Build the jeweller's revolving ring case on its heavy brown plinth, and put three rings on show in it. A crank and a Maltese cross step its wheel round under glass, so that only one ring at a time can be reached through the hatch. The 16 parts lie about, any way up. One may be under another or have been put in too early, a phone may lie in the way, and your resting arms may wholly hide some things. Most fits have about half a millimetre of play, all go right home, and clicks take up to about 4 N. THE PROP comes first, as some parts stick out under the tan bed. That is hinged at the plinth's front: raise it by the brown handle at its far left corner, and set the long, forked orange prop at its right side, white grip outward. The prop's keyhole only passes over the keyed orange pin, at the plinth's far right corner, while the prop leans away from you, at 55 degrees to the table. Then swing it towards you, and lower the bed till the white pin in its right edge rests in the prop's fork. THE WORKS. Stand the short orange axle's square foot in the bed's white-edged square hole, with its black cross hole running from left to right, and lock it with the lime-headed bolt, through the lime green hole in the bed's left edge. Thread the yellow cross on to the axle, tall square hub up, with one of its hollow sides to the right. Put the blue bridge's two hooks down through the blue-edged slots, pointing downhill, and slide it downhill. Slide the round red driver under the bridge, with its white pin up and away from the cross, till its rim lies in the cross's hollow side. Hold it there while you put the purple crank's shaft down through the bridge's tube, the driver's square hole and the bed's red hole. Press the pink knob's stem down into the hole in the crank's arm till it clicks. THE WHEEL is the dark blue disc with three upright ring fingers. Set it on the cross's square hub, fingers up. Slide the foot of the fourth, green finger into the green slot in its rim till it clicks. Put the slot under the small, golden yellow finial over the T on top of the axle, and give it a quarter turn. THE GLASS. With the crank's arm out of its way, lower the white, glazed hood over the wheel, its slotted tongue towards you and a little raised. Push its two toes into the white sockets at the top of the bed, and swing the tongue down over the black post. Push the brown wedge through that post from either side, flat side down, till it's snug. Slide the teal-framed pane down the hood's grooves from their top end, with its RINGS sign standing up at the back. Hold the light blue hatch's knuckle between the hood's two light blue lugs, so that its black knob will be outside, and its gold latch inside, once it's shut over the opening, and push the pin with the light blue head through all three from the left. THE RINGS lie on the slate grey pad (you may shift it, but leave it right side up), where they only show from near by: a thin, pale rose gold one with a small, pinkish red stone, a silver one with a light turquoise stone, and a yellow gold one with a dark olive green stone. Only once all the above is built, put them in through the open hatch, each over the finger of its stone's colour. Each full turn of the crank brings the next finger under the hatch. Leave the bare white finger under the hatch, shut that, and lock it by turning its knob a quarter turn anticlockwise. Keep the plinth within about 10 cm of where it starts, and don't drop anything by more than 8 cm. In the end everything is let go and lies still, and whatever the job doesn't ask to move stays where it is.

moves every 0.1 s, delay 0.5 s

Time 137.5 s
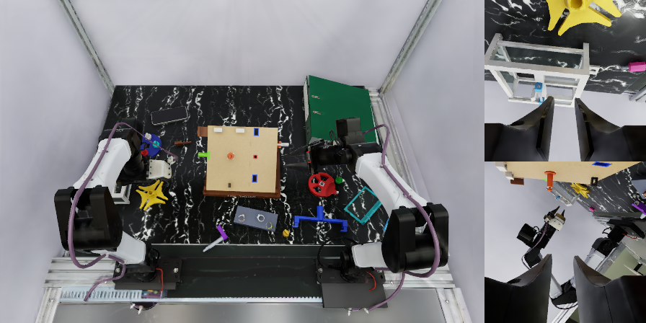C559 R532691363422556526517561422025 L410715358485599504509505401025

L518520505500493493520
L516521503499494493500
L514520501499495494500
L512519499499496494500
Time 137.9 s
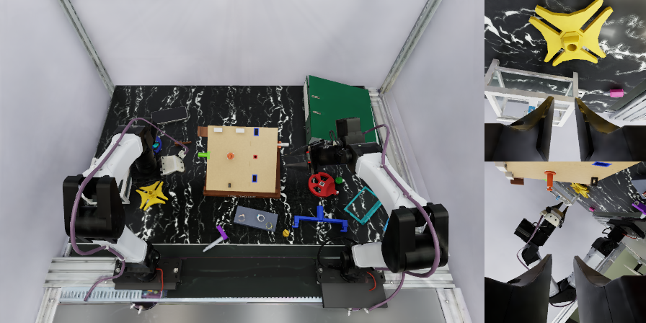C559 R532691363422556526517561422025 L420719359493600500523502403028

L511520497498497495500
L510522496498497495500
L510522496497497495500
L509519496498498495500
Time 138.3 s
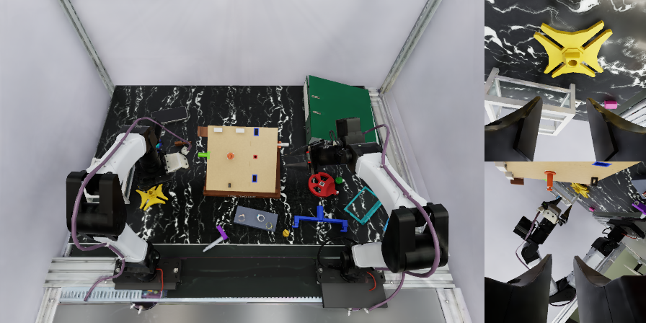C559 R532691363422556526517561422025 L423721361497600501529502404051

L507516497498499496500
L507514497498500496500
L506513496498500497500
L506513496498500497500
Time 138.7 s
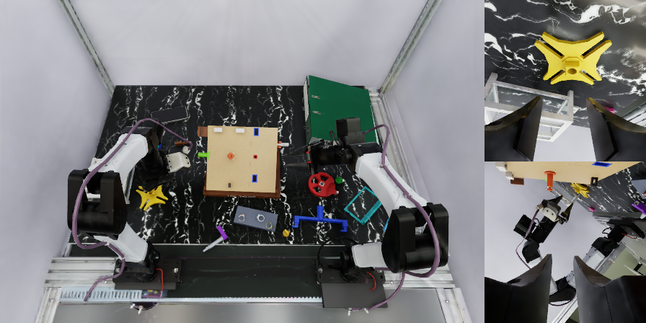C559 R532691363422556526517561422025 L425724361498600502532502405051

L506513496497500497500
L505511496497500497500
L503507498
L502503499
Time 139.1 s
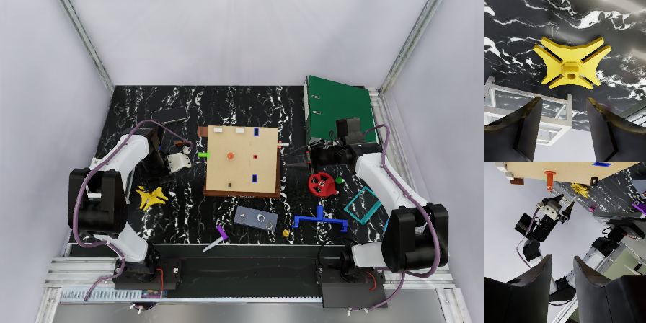C559 R532691363422556526517561422025 L425725361499600502533502406051

hold
hold
hold
hold
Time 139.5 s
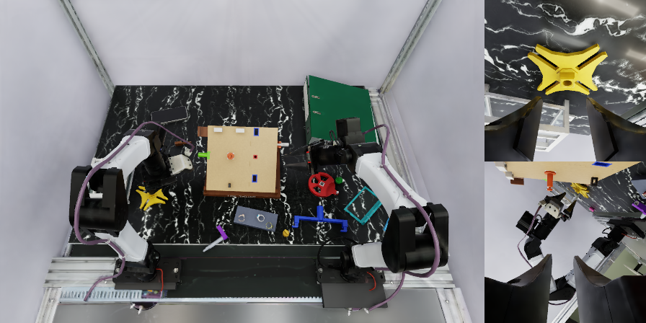C559 R532691363422556526517561422025 L426727360501600500533499406051

L496507499
L494514497
L494514497
L493514499500499500500
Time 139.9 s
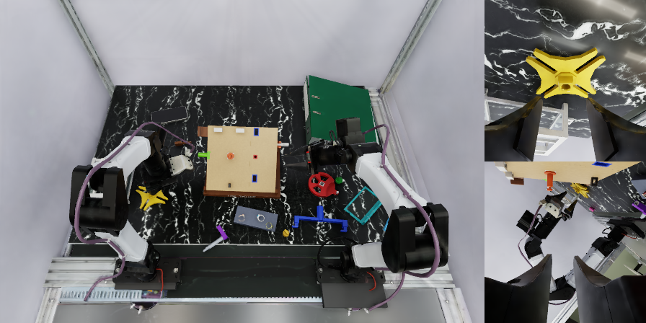C559 R532691363422556526517561422025 L427728360503600500533499406051

L492513503
L493510503
L494510502
L494509502
L494508502
L494509501
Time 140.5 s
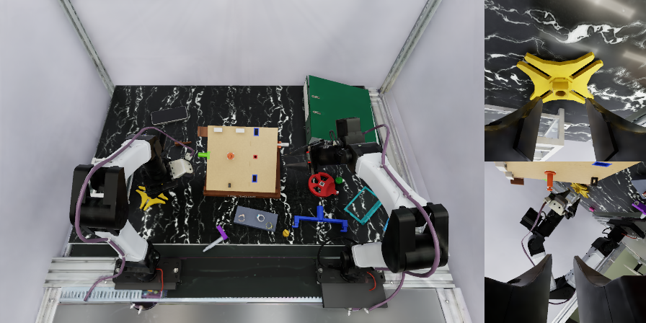C559 R532691363422556526517561422025 L426732358503600499534498406051

L494508501
L495507501
L495507501
L495506501
